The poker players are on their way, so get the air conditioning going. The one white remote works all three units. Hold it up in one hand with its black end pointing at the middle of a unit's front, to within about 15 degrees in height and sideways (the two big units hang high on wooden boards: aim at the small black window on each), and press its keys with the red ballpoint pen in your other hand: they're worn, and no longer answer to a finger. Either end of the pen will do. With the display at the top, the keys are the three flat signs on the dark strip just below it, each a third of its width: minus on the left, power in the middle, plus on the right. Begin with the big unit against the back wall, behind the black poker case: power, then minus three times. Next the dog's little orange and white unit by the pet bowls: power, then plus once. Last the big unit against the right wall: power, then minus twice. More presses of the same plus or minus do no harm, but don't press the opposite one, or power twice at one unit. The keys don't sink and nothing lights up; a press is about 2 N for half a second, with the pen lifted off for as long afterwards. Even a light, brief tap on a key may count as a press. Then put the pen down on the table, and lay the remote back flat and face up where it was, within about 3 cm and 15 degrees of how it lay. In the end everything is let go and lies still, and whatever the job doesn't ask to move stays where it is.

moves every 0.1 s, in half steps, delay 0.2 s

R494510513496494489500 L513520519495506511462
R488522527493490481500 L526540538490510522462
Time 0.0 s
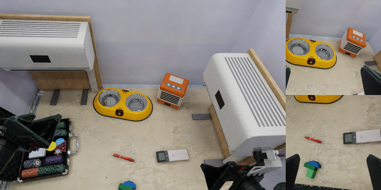C553 R564631286475538589593535511086 L442601308523502597590460480086

R480542548487480466500 L550574565482520540472
R474558567484472453500 L570604583474528552500
R470566581482464448500 L582624586472536562500
R469566582482458448500 L581630577473542564500
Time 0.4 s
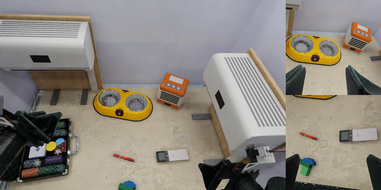C553 R564635289475544586595527514086 L446606313525509596592467479048

R472562580488454450500 L577630562477546564500
R476560577490450454500 L573620547481550560500
R480564572491448456500 L572618535485552557500
R483566571492446461500 L573624533483556556500
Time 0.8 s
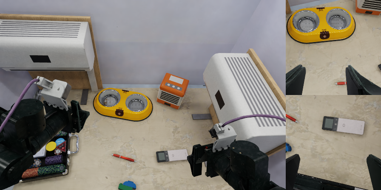C553 R560647300475563574596505528086 L458628328535536587594491467048

R484572569491442463500 L573632527482558553500
R484576568489440466500 L571634522482560553500
R486582564489436471500 L569638512482562549500
R488586560489434475500 L567638502483564547500
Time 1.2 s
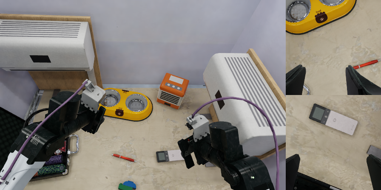C553 R558659310474576560586491550086 L469648335541555572583510445048

R490592555489432480500 L562638493482566544500
R490590550490430484500 L560638488481568542500
R488594545492428490500 L558640478481570537500
R490602542490428493500 L555642472479572537500
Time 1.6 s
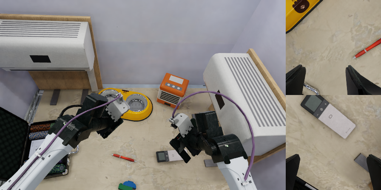C553 R557675319471586542567488573086 L480670337543573553561520423048

R490608531489426499500 L551644462476574533500
R490608526491426505500 L550640457476574529500
R490610517492426512500 L543642445473574525500
R487610509493426516500 L536644435471574524500
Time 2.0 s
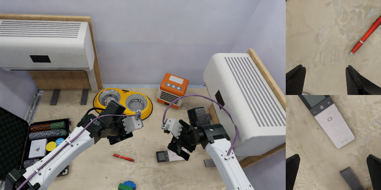C553 R557694325465592520537494593086 L489694334541587528526518405048

R486600502494432522500 L530628435473570521500
R484590497495438524500 L526614435473564516500
R483564494499450526500 L516584441478552510500
R482544492500462524500 L510560450480542506500
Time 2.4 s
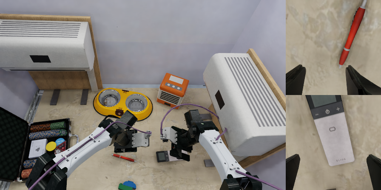C553 R557710325459591503511502599086 L494714328534594508497509400048

R482520492502474521500 L503532460484528501500
R484508491500484515500 L503516470487518499500
R487500490497492512500 L501508474487512499500
R489500486495496511500 L499506473487508499500
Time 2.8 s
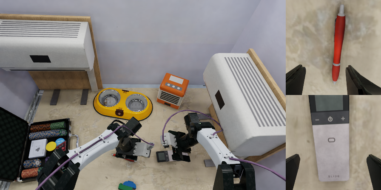C553 R556717326453588497492500600086 L496723324531595497479504402048

R489500486493498510500 L498506475487508499500
R490500484493498510500 L498506475489506499500
R491500485492500507500 L497506477489506499500
R496502485493500506500 L498506481491502500500
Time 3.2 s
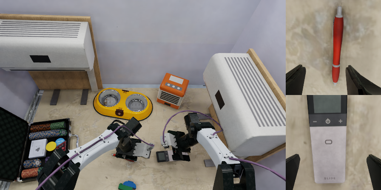C553 R556717327452587497490498600086 L496723323531595496477503403048

R498502486492500503500 L497504488495502502500
R499502488 L499504493
R501500494 L499504497
hold
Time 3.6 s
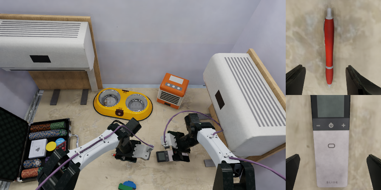C553 R555717325449586494490501600086 L496723321531595491476499403048

hold
hold
R500498504
R500498504
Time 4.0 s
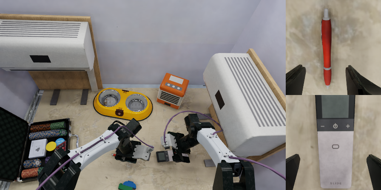C553 R555718324449586493490503599086 L496724320531595491475498403048

R500498504
R500498504
R500498504
R500498504
R502508505 L497506503504500506500
R504520506 L492514503505500513500
R504536506 L485528504509500524500
R504552506 L482538505511500534500
R501558503 L481538507512498536500
R498554504 L482532510513496534500
R497542507504498500491 L488518517513494528495
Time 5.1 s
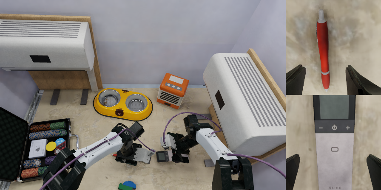C553 R555723324449585491490504599086 L494730319518598491473497404048

R497534507506498501491 L494504523515494520495
R496528505504498500493 L494502522512494517500
R495524502 L492504518511494514500
R494520499 L493504515508494512500
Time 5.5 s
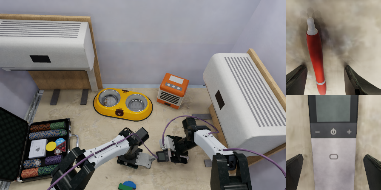C553 R555728325449586492490503599077 L494734319508600495472498404044

R494518499 L494506513506494511500
R495514496 L494506513505494509500
R495512496 L495506511503494508500
R496510494 L495504511504496506500
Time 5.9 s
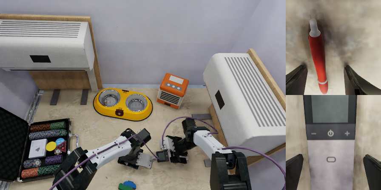C553 R555729326449586493490502599077 L494734319504600497473499404044

R496510494 L496504509503496503500
R496510494 L496504509503496503500
R496508494 L496504509503496503500
R496504498 L496504509
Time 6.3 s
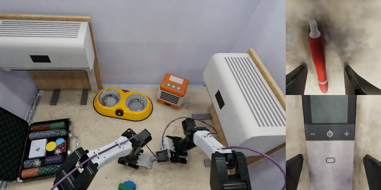C553 R555730325449586493490502599077 L494734319503600498473499404044

L498504508
L498504505
L498504504
L498504504
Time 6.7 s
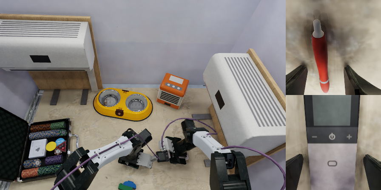C553 R554731325449586493489502599077 L493734320501600499474499403044

L498504504
L498504504
L498504504
L498504504
L499504502
L498504504
L498504504
L499504502
R501500498500500500460 L498504504500500500460
R500500500501500498460 L498502504500500500460
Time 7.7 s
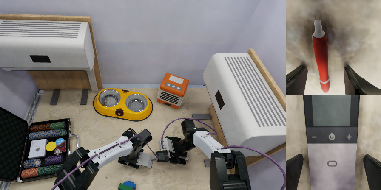C553 R554731325449586493490502599077 L493734320501600499474499403044

R501500498501500498460 L499504502500500500469
R500500500500500500460 L502504505501500498491
R502500501501500498460 L502504505501500498491
R502500501501500498460 L502502505501500498491
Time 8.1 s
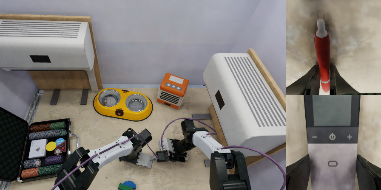C553 R554731325449586493490502599055 L493734320500600499475499403011

L502502505
L502504505
L502504505
L502502505
L502502505
L503504503
L502502505
L502502505
L502502505
L502502505
L502502505
R502484501499506506490 L501492503506498492491
R499468502494512513490 L497480501509496484491
R489448504492520518490 L490448498515486472491
R478428505488524521490 L485416495520478461491
R460416510489526519490 L479382493522464453491
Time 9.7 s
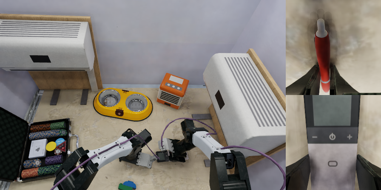C553 R554731325449586492491503600055 L493734319502600500475501403011

R445408514493526519490 L491352496524456443491
R430412510495526515490 L503332497525448437491
R417418499493528515490 L504334491521444435491
R408420495491530516490 L500346487515440439491
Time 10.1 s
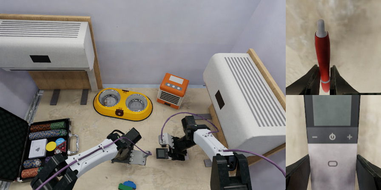C553 R552724325447585494503508600055 L486724318515598510492511401011

R406420499493536516490 L494358480509438442491
R403414500494540522490 L494364480504436443491
R399412500495542524490 L494366480505434441491
R397406499496542529490 L492366479503434440491
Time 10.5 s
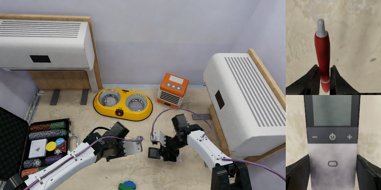C553 R539717321446584496516516597055 L483701319535590528529518406011

R394404496495542531490 L494366480503434440491
R394402491492542532490 L495368482506436439491
R392398490493542534490 L493366486509438438491
R392396490496540533490 L491362491512438435491
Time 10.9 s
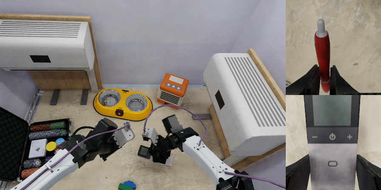C553 R528709318442581501531521593055 L481688317542582540557510418011

R393394493498538532490 L488356497517438433491
R392392495504536530490 L489354499524440429491
R391388498507536527490 L488356501526444428491
R389382502513536528490 L487362500532448426491
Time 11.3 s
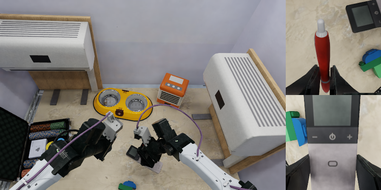C553 R515701311436577506544530585055 L479675315547571553578494438011

R390378505518538528490 L483372499532452426491
R393376504522538530490 L482382501533456427491
R395372504523538531490 L484384501537460429491
R407376506523534532490 L489396504536466435491
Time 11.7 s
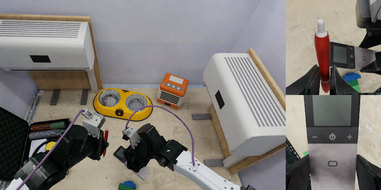C553 R500693305435575515554531578055 L476662315548552570587476458011

R417378508520530533490 L495406506536472442491
R438396516514526531490 L500418504531478452491
R450410519511520529490 L502428505527484460491
R463426523511514525490 L502434501523490469491
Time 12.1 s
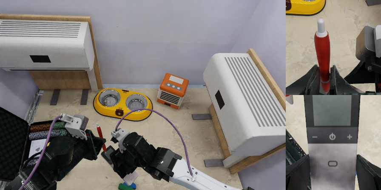C553 R488682300434569528562530573055 L473655316544533584586458471011

R469436523510508522490 L499438497521494474491
R470440522511504520490 L497440492520496481491
R470440522512502521490 L499442488519498482491
R471442520512500521490 L497446488518500484491
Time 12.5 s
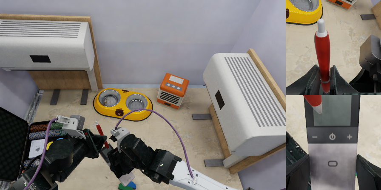C553 R487680301434568531565532569055 L474653317542528586585454473011

R471444520513500519490 L497448488516500483491
R472446518511498518490 L496452489516500485491
R478458514509498515490 L499466493511500490491
R487478509505498509490 L503488499504502495491
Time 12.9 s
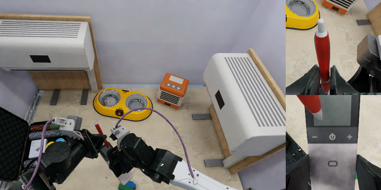C553 R486677302432565533565532569055 L473649316543522588583452472011

R497498503 L504506502
R503506499 L503514503
R503508499 L504512502
R503508499 L504510502
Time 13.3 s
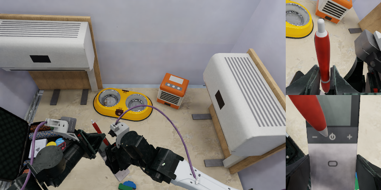C553 R483672303428560536563534570055 L473645315544516589581449469011

R502508496 L502508501
R502508496 L501506498
R502508496 L499504497
R503508499 L499504497
